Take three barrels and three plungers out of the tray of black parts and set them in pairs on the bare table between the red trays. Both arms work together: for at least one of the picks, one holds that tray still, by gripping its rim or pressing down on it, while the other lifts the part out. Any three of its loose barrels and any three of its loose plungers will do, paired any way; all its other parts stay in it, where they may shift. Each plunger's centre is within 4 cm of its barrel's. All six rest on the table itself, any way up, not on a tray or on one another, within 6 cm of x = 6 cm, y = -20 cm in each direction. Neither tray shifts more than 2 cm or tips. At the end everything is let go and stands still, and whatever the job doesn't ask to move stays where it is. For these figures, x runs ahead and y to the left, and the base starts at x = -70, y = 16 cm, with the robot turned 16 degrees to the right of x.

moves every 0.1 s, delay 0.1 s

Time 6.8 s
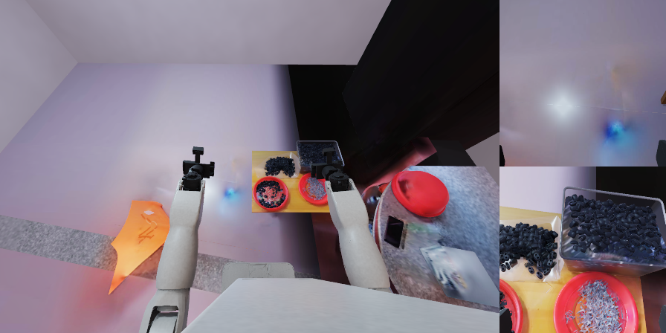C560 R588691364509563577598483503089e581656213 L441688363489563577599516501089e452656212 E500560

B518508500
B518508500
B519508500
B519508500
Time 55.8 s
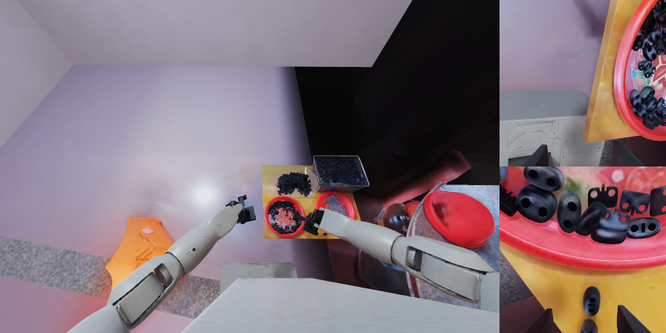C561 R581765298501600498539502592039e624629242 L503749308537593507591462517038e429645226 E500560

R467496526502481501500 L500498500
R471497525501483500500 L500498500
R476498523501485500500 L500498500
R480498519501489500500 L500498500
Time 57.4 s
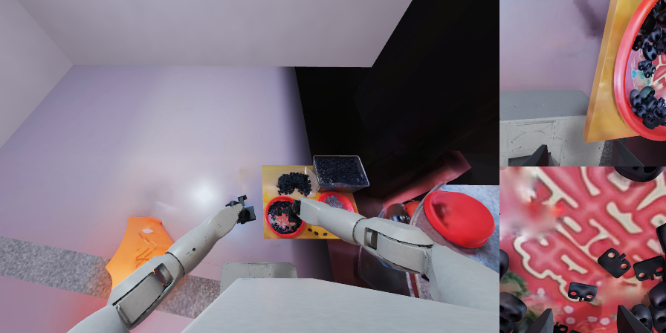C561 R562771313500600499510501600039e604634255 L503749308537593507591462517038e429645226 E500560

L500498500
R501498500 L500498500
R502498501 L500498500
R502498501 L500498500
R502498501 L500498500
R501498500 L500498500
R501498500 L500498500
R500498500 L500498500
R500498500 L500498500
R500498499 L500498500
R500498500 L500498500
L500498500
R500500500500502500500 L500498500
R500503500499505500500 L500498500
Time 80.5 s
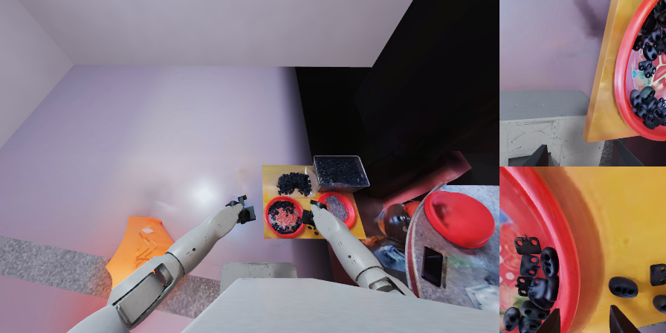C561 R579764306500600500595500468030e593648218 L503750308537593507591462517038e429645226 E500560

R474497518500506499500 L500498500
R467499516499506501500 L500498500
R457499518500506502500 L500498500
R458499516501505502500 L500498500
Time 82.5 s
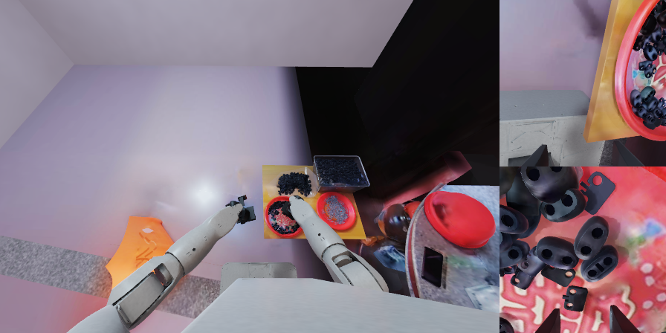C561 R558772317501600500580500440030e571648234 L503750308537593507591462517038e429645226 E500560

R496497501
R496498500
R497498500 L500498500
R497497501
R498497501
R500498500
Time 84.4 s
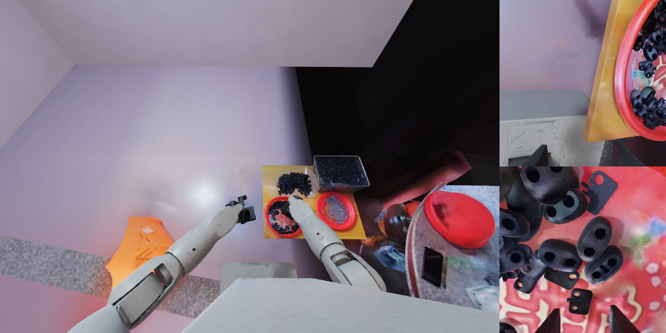C561 R557773317502600501577500436030e569648235 L503750308537593507591462517038e429645226 E500560

R498503499
R499502501500503500500 L500498500
R500502501500505500500 L500498500
R499501501500506501500 L500498500
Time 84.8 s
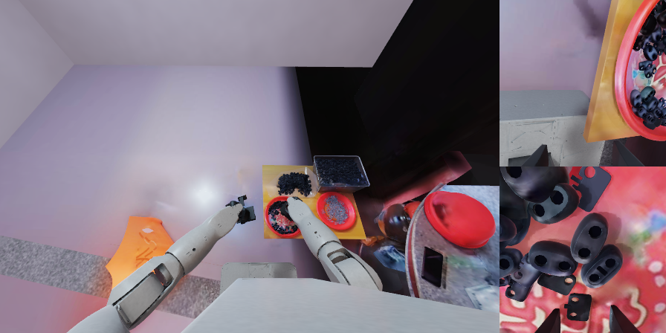C561 R557775317503600500574498432030e567648237 L503750308537593507591462517038e429645226 E500560

R499501501500506500500 L499498500
R499500500500505500500 L500498501
R498500500500505500500
R499499500500503500500 L500498500
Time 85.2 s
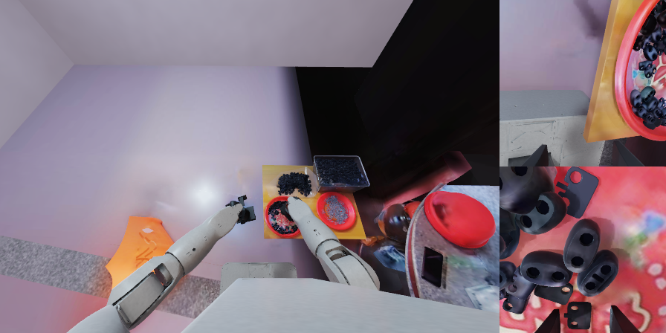C561 R557776317502600500568499427030e566647239 L503750308537593507591462517038e429645226 E500560

R499499499
R499499499
L500498500
L500498500
R500498499 L500498500
R500498499
L500498500
L500498500
R500498500 L500498500
L500498500
R500498500 L500498500
L500498500
R500498500500500500486 L500498500
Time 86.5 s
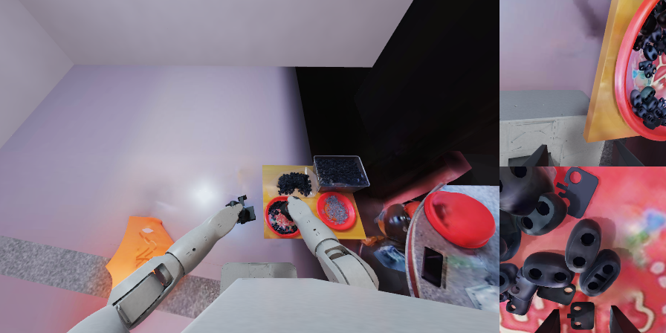C561 R557776317502600500567499425030e565647239 L503750308537593507591462517038e429645226 E500560

R500498501500500500486 L500498500
R500498500500500500486
R500498500500500500495
L500498500
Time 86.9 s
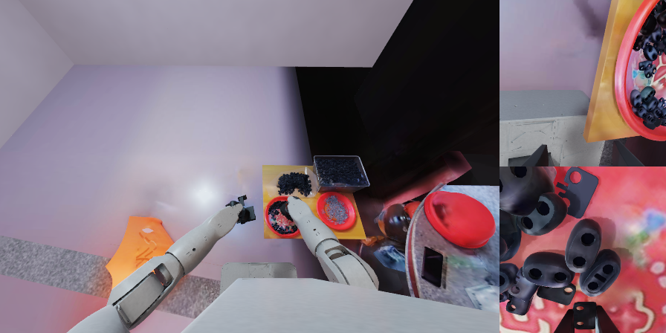C561 R557776317502600500567499425013e565647239 L503750308537593507591462517038e429645226 E500560

hold
R500493500
R500487500 L500498501
R500480501
R501478498 L500498500
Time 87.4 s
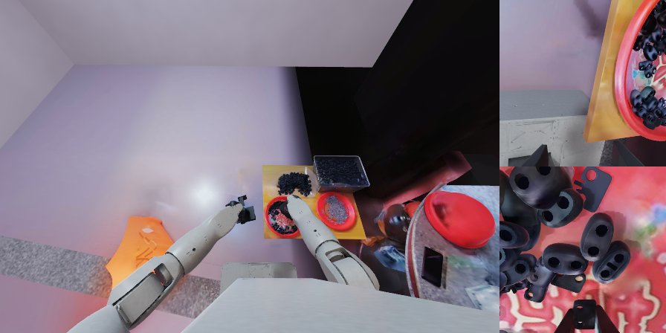C561 R555772319502600501566499425013e565648236 L503750308537593507591462517038e429645226 E500560

R505480496
R506483496
R505490498
R504496498 L500498500
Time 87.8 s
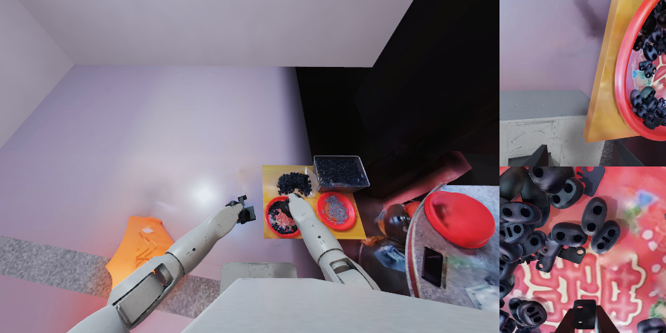C561 R555765318502600501566500425013e567649230 L503750308537593507591462517038e429645226 E500560

R503499498 L500498500
R504499499
R503498499 L500498500
R503498500 L500498500
R503498500
R503498500 L500498500
R501498499 L500498500
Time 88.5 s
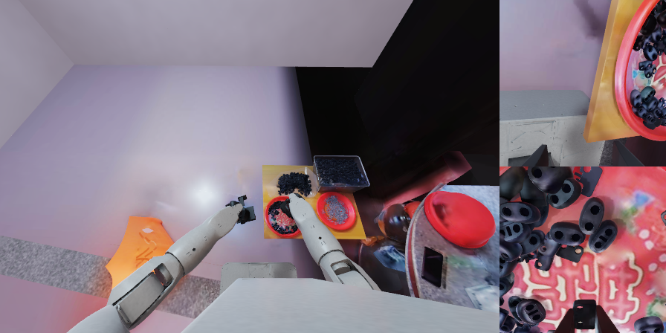C561 R555765318502600501567500425013e567650229 L503750308537593507591462517038e429645226 E500560

L500498500
L500498500
L500498500
hold
R510498495500496500500
R521497490500491500500 L500498500
R541496482500484500500 L500498500
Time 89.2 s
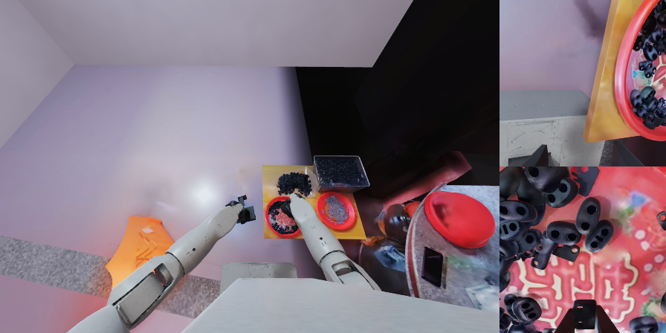C561 R557764317501600501569500428013e570650227 L503750308537593507591462517038e429645226 E500560

R554496476500479500500
R562497473500478499500
R561497474500479498500 L501498500
R549500480500482499500
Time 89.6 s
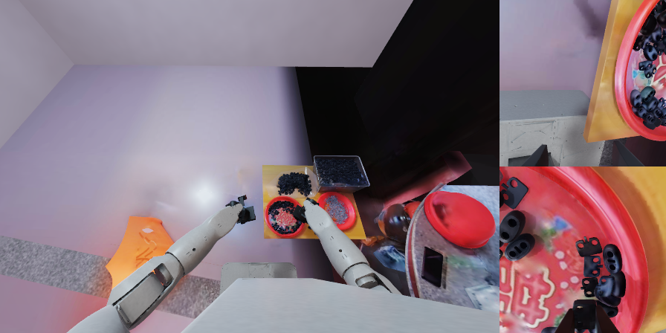C561 R574764308499600501587501450013e586649219 L503750308537593507591462517038e429645226 E500560

R536503485500485499500 L500498500
R523511490500488499500 L499498500
R514516496500489500500 L500498500
R508516501500494500500
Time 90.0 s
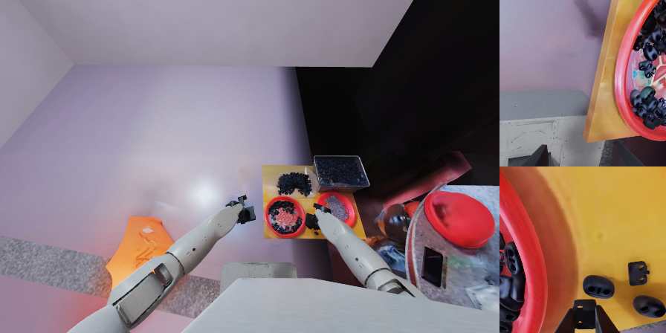C561 R587768301500600500595500470013e600646217 L503750308537593507591462517038e429645226 E500560

R507513504e503495519 L500498500
R503510505e502495516 L500498500
R502507505
R502506505
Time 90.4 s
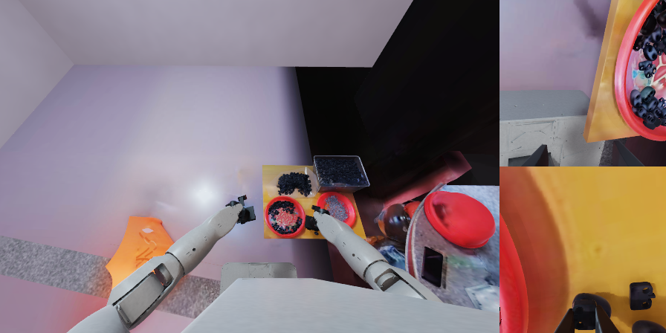C561 R588774301499600499596500473013e601646222 L503750308537593507591462517038e429645226 E500560

R501506502
R501506496500500499508 L500498500
R500505495500500499508
R500505494500500499507
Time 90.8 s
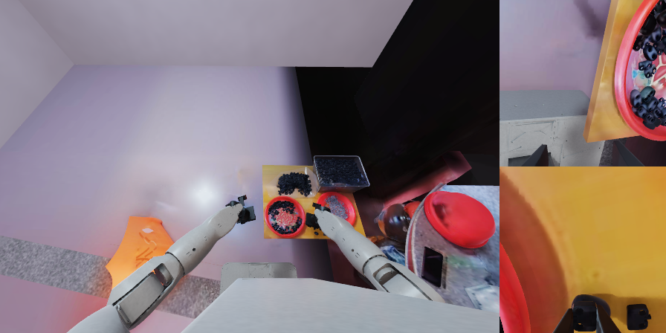C561 R590774304499600500596501473015e601645226 L503749308537593507591462517038e429645226 E500560

R499505493
R498505493
R498504494
R497504494
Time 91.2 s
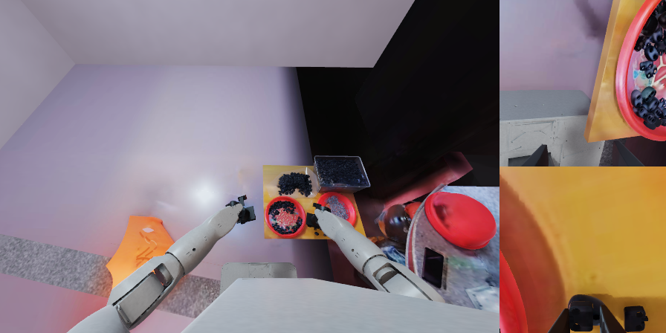C561 R590774304500600500596500473018e601645226 L502750308537593507591462517038e429645226 E500560

R496505494 B500501493
R495505494 B500501491
R494505494
R496504492
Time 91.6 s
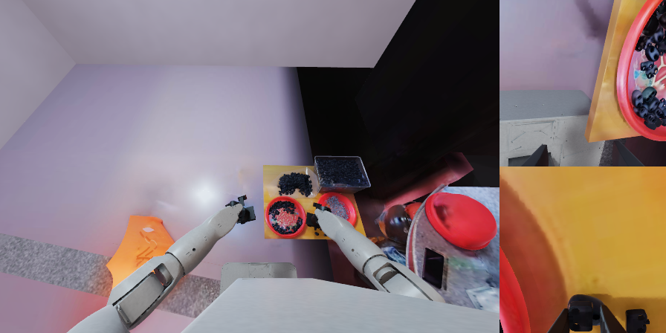C561 R591774304499600501596501472019e601645226 L503750308537593507591462517038e429645226 E500560

R497504491
R498505490
R498505490
R498505490
R498505490
R498505490
R498505490
R498505490
R498505490
R499502493
R499500496
R500499498499500500491
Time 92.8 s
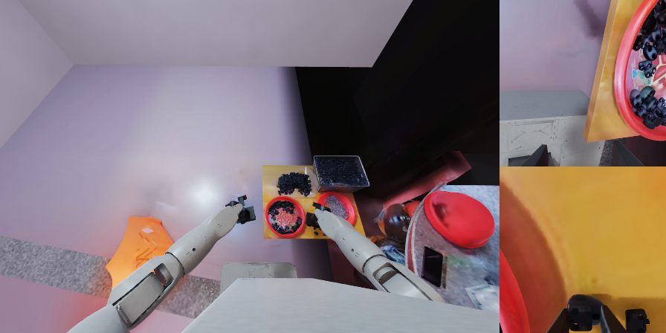C561 R590774305499600502596501472019e601645226 L503750308537593507591462517038e429645226 E500560

R500497500499500500491
R501497501499499499494
R500497502
R499497504e506495505
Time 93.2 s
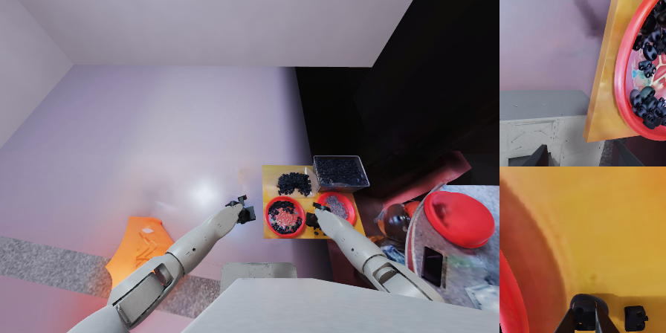C561 R590774304499600500596501473013e601645226 L503750308537593507591462517038e429645226 E500560

R499497502e507495505
R500494503
R501493502
R502490500
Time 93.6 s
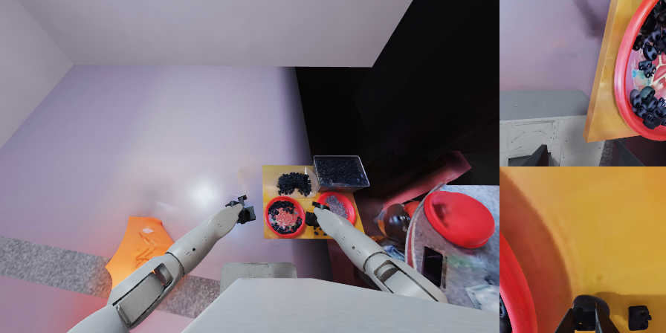C561 R589773305500600500596500473013e603644227 L503750308537593507591462517038e429645226 E500560

R499486499
R499485499
R501486499e516493494
R501492499e512494498
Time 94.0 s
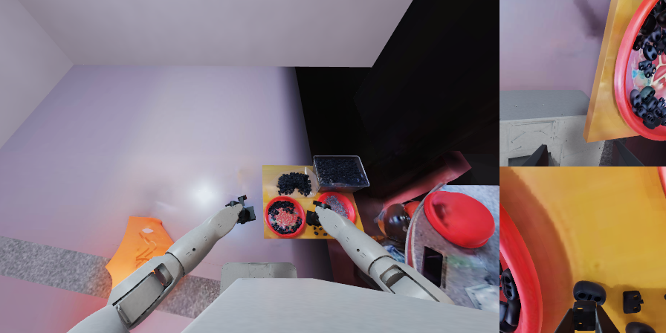C561 R589768305500600500596500473013e605644224 L503750308537593507591462517038e429645226 E500560

R504495502
R503497503
R500498503
R500498502
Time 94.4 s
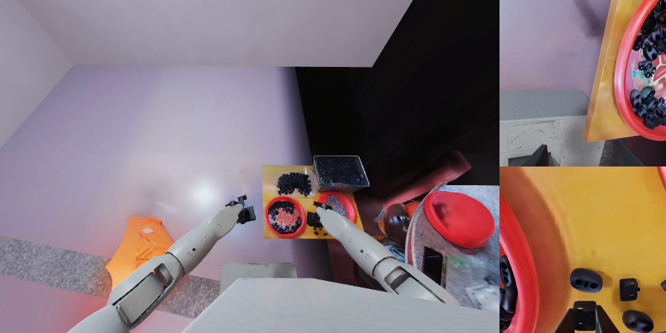C561 R589767304499600499596500473013e608643224 L503750308537593507591462517038e429645226 E500560

R500498502
R499498502
R500498501
R499498501
R499498500
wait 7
R499500493
R497502487
R496506482
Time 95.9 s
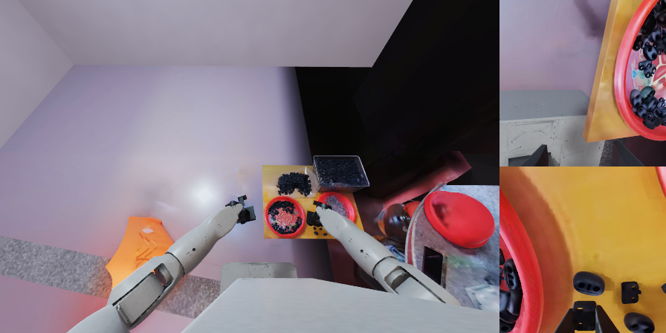C561 R589767305499600500596501473013e608643223 L503750308537593507591462517038e429645226 E500560

R498510478
R499509483
R498508489e503497501
R498509494e502497505
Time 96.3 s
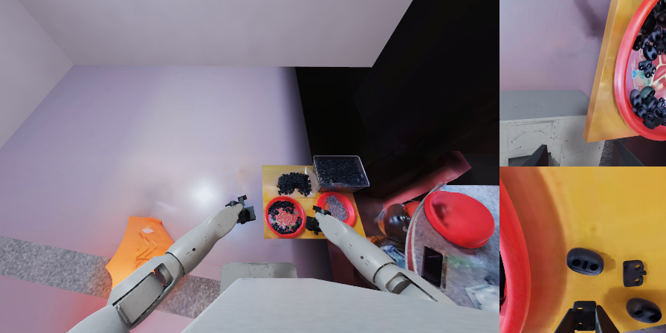C561 R588771297500600500596500474013e608643220 L503750308537593507591462517038e429645226 E500560

R500506499
R504502504
R500502503
R499505501
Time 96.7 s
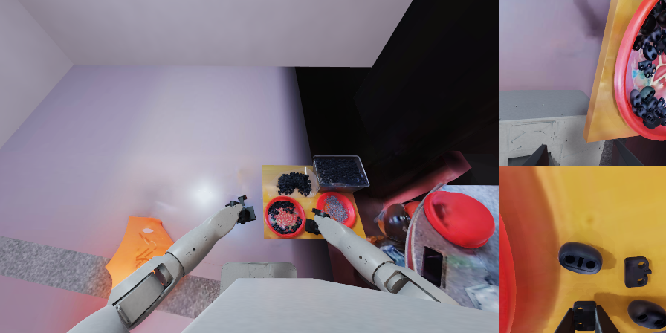C561 R588773296500600499596500473013e608643221 L503750308537593507591462517038e429645226 E500560

R498506500
R496505500
R495504500
R496502501500500501508
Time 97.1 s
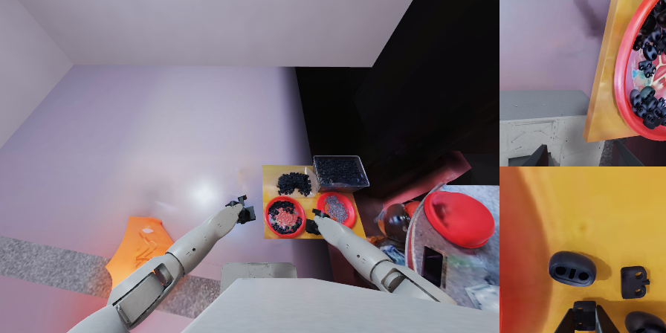C561 R589776296500600499596499473013e607644223 L503750308537593507591462517038e429645226 E500560

R498500501500500501508
R498499501500500501506
R498499500
R498499500
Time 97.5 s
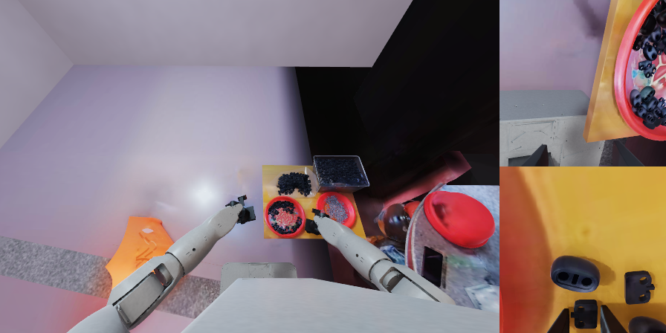C561 R589777296500600499596500473019e606644223 L503750308537593507591462517038e429645226 E500560

R497499500
R498498500
R498498500
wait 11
R500489500
R500480500
R501468501
R511463497
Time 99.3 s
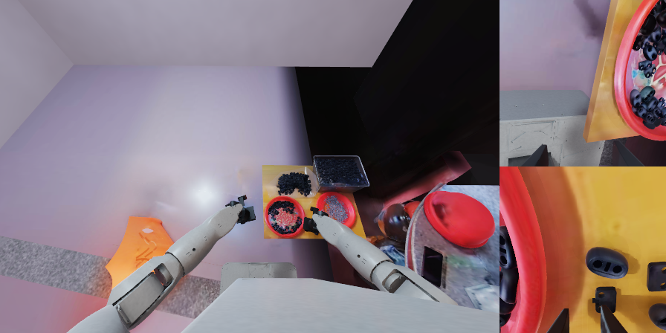C561 R584771298498600500596502473019e608643221 L503750308537593507591462517038e429645226 E500560

R518461494500500498540
R519461493500500499540
R521461492500500500527
R525460492500500499508e539476486
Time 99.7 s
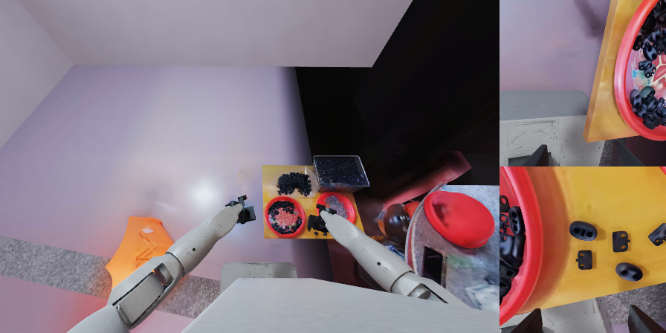C561 R589756297498600501596502473055e618639213 L503750308537593507591462517038e429645226 E500560

R526468493e537476493
R526474496
R519485500
R508494499
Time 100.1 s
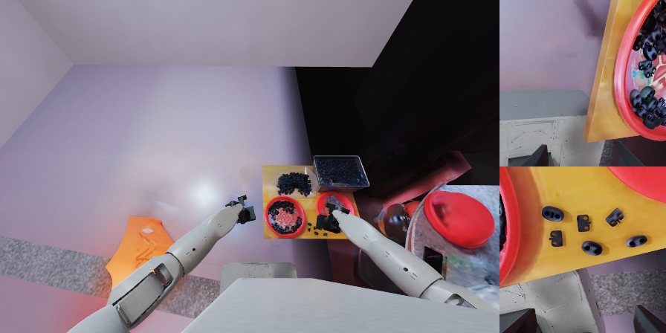C561 R597745295499600501596501473059e629633210 L503750308537593507591462517038e429645226 E500560

R500499496
R500499496
R500499499
hold
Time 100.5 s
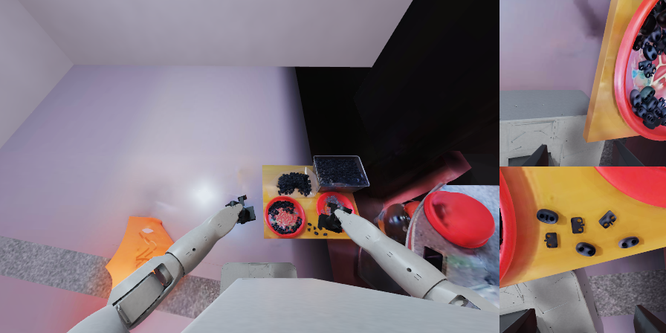C561 R598744295500600501596500473059e631632209 L503750308537593507591462517038e429645226 E500560

R501498500
hold
hold
hold
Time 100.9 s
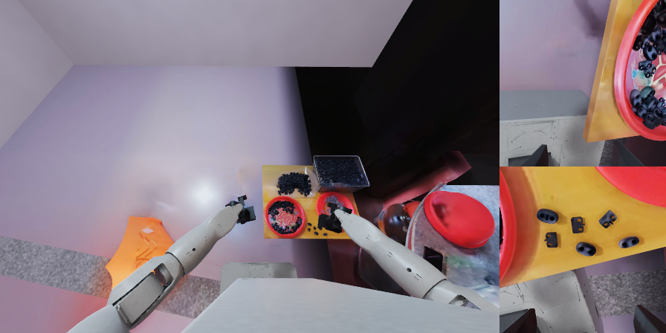C561 R598744295500600501596501473059e631632209 L503750308537593507591462517038e429645226 E500560

hold
hold
hold
hold
